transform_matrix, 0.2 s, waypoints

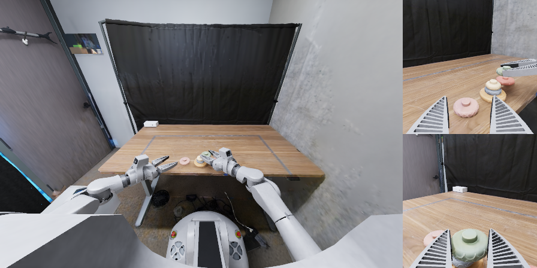R 360 1 100, 78 59 -21, 60 -80 1, 64. L 299 214 101, 75 -63 -21, -65 -76 0, 74. Base. Camera -235 26 588, 87 1 -49, 0 -100 -1
right matrix: 0.162 0.605 0.780 0.360 0.130 -0.796 0.591 0.001 0.978 0.005 -0.208 0.100; gripper: 0.064
left matrix: 0.160 -0.647 0.745 0.299 -0.138 -0.762 -0.632 0.214 0.977 -0.001 -0.211 0.101; gripper: 0.074
base: 0.000 0.000 0.000

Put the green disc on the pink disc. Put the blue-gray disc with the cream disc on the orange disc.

right matrix: 0.169 0.588 0.791 0.336 0.128 -0.809 0.574 0.041 0.977 0.004 -0.212 0.089; gripper: 0.049
left matrix: 0.160 -0.647 0.745 0.299 -0.140 -0.762 -0.632 0.214 0.977 -0.003 -0.212 0.101; gripper: 0.075
